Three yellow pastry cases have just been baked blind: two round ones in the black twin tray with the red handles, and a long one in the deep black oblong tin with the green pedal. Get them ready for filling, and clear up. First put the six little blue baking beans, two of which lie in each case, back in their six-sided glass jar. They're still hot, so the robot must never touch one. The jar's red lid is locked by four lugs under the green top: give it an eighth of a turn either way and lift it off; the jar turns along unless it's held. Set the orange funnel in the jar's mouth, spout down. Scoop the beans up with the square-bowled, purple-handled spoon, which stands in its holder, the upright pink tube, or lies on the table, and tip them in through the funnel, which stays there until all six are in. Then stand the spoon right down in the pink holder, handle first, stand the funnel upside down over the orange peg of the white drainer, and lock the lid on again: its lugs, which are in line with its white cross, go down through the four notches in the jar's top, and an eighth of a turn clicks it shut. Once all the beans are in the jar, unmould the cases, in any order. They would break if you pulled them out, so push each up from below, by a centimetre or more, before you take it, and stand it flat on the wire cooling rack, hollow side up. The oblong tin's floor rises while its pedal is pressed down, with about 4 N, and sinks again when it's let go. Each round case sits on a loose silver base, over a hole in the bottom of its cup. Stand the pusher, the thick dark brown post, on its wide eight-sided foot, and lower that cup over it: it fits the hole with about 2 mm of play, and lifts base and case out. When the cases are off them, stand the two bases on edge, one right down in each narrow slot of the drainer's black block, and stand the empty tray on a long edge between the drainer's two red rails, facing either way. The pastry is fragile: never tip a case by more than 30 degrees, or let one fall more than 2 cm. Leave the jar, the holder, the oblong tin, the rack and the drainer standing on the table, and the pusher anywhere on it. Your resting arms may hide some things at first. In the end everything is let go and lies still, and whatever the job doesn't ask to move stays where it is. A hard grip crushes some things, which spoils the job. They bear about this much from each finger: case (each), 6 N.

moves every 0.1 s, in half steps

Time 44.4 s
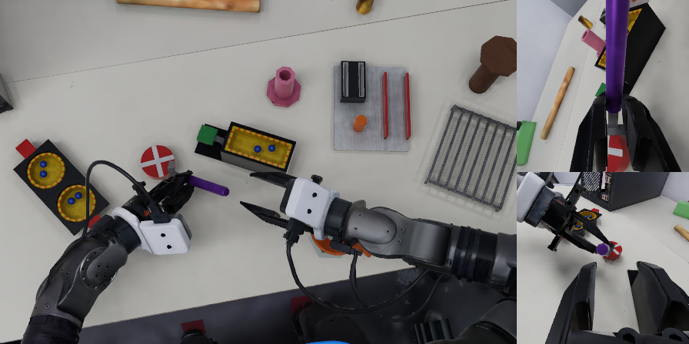C574 R496708305411522540539490592031e580686271 L477720312565527571534573441013e438693238

R494472499479540549500 L514464527518464446490
R496476497483532540500 L510468522514470456490
R499482496492518523500 L502476513510482475490
R497486491496506513500 L499484506504492487490
R497492491 L500486502503498494490
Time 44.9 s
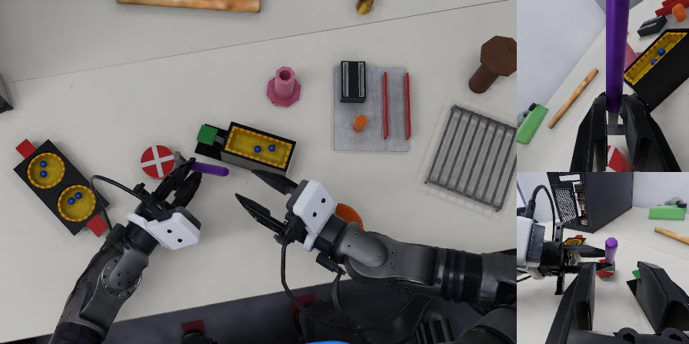C574 R496705306417509555556508583031e579693267 L478717315557508582558567453013e441699236

R496494489 L502488500
R496496489 L502488500
R495496491 L502488500
R497496491 L500492498
R497496495 L500496498
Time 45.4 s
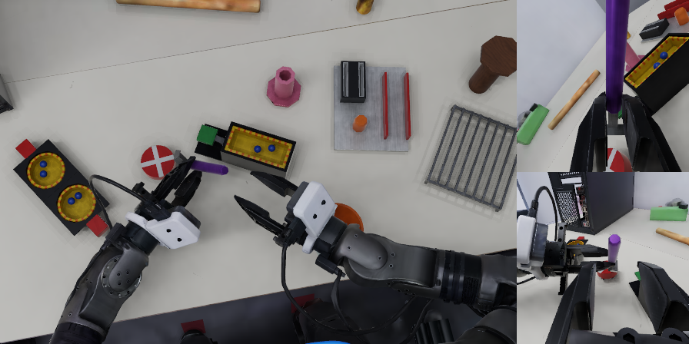C574 R495705305417508555555509583031e579693267 L478716316557507582559566454013e441699236

R498498498
hold
hold
hold
R486500508500502498500
R473498518500504498500
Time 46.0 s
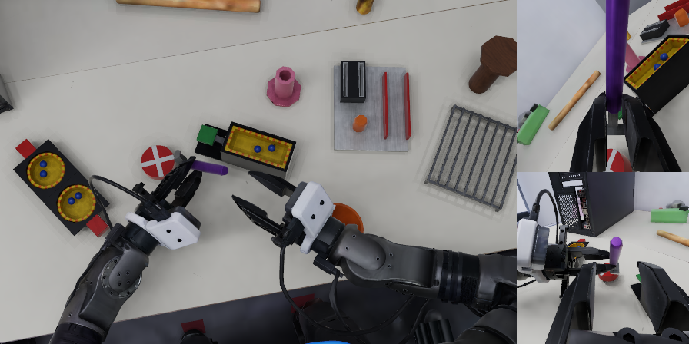C574 R493703305416506555555509583031e577694268 L478715315557507582559566454013e441699236

R465504524
R469514527497504495500
R473516526497504495500
R473514524
R485512518
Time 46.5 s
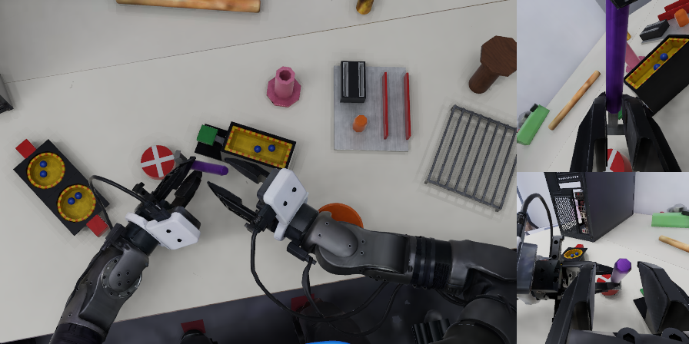C574 R487703310417506556556508582031e571696272 L478715315557507582559566454013e441699236

R494510509
R499508504
R500506502
R500506502
R500506502
R500504502
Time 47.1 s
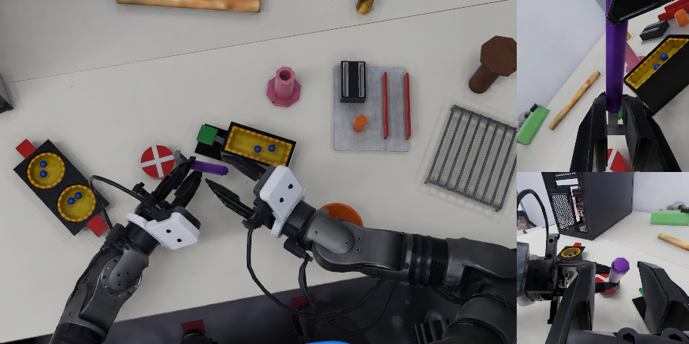C574 R486705311418508556557508582031e570697273 L478715315557507582559566454013e441699236

hold
hold
hold
R500500500500500500469
R500500500500500500469
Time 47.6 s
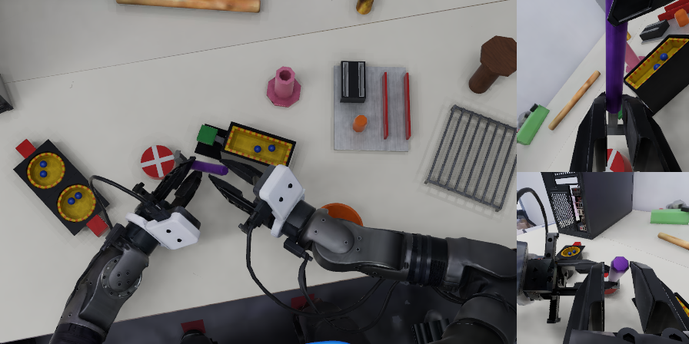C574 R486705311418508557557508582015e570696273 L478715315557507582559566454013e441699236

R500500500500500500482
R500500500500500500488
R500500500500500500488
R500500500500500500488
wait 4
L500500500500500500522
L500500500500500500522
L500500500500500500518
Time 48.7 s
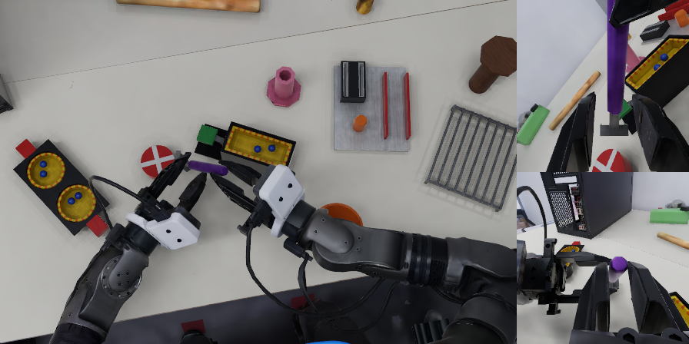C574 R486705311418509557557508582013e570696273 L478715315557506582559566454033e441699236

hold
hold
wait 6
L491500484
L479498470
L468492452
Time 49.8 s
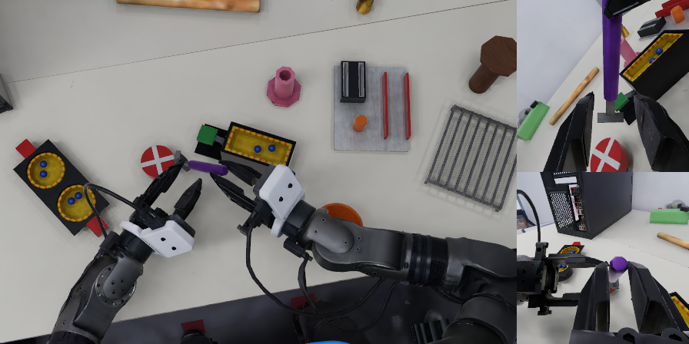C574 R486705311418509557557508582013e570696273 L476716312556508582559566453034e439697233

L465484445502502500500
R506484501512494492490 L486476463503514507500
R512466500524486482490 L508466487503524515500
R520458500542476469490 L535456508499538528500
R524460500551470462490 L548450515495546540500
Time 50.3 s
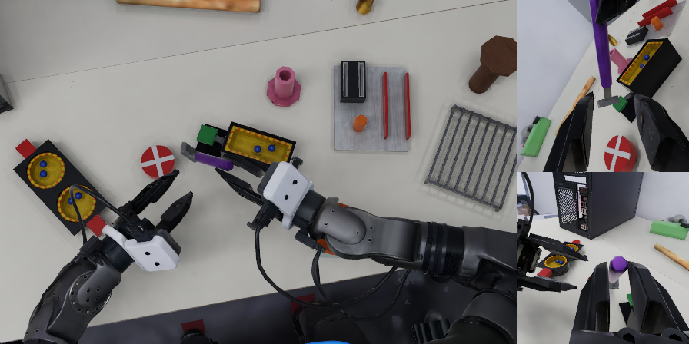C574 R489699312414510550549488586013e573689275 L476709308568514572541574446034e435690233

R528470503560468458490 L560448519490548547500
R530478503562466458490 L562452519485544552500
R532490504563468456490 L550462515482532546500
R533496508563468456490 L538470513481524537500
R527510507553472463490 L521492506484512520500
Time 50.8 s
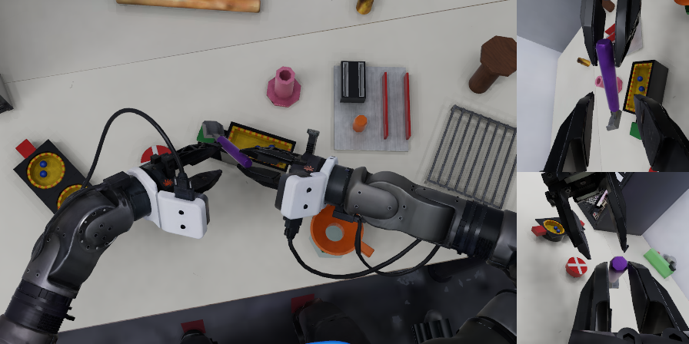C574 R495695312407519532515441579013e579679275 L488696312576542549499576435034e435681246

R525522508544478469490 L505500505490504508500
R517520509527488482490 L493508503
R512508510514498490490 L495502505
R506500509505502497490 L497500506
R506500509 L497500506
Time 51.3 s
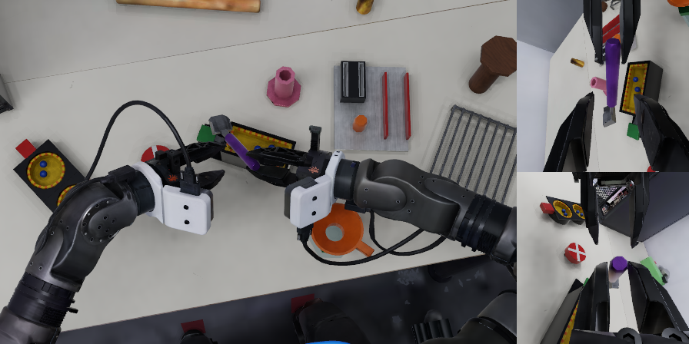C574 R496698311407524527502429570013e579677275 L489697312576546546496574433034e436681248

R506500509 L497498504
R506500509
R505498507
R503498507
R501498506
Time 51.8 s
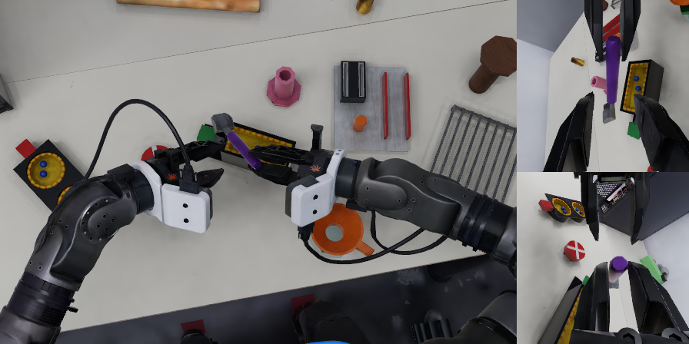C574 R497698312407524528502429570013e580677275 L488697312576546547497574433034e436681248

R501498504
hold
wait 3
L513508508
L527514517
L533522522
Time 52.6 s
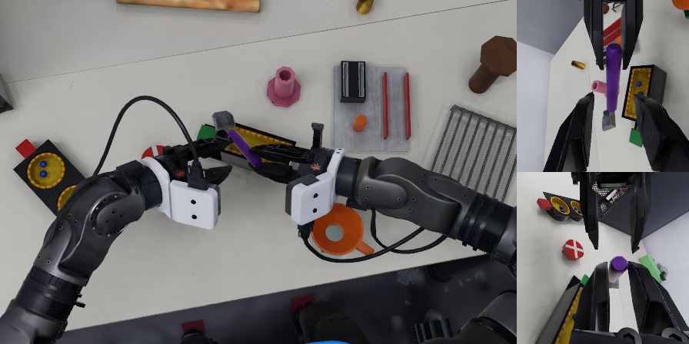C574 R497698313407524528503428570013e580677275 L492698314577545546497574433034e437682250

L529526521
L527524521500500502500
L527522521
L516516515
L505510507
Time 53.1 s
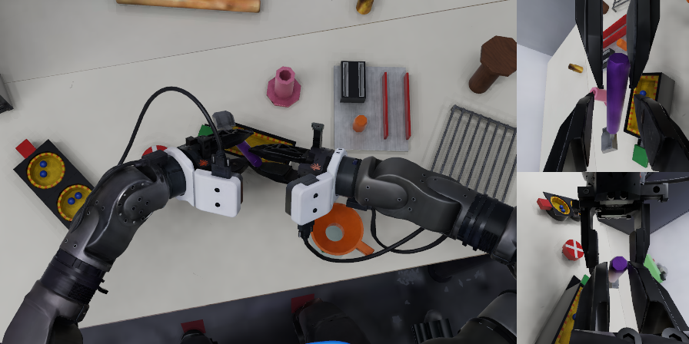C574 R497698313407524528503428570013e580677275 L497702318577545546497573432034e441685255

L498504502
hold
hold
L500502500500500502466
L500502500500500502466
